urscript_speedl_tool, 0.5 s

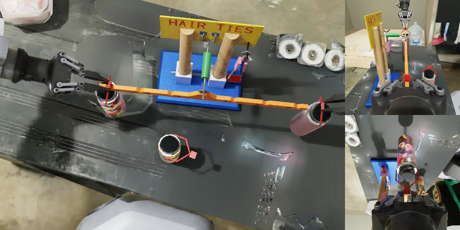R 318 850 212, -69 72 6, -10 -1 -99, 15. L -142 869 263, 91 41 -10, -10 -1 -99, 15. Camera 1134, 0 98 22, 100 0 0

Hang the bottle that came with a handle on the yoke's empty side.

speedl(in_tool([-0.051, -0.003, 0.044, 0.03, -0.04, 0.02]), a=5) # right
rq_move(255) # right
speedl(in_tool([0.000, 0.000, 0.000, 0.00, 0.00, 0.00]), a=5) # left
rq_move(255) # left
